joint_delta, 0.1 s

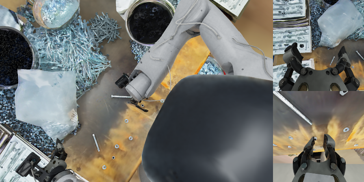R joints -4 -54 -33 -106 76 57 -10, 282 -144 41, 0 0 -100, -24 -97 0, 30. L joints 88 -84 -94 -126 78 -7 -64, 462 255 256, 81 -9 -58, -12 -99 -1, 121. Camera 202 30 1071, 11 -18 -98, -86 -51 0

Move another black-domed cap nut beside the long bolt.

R498483494486557496440501
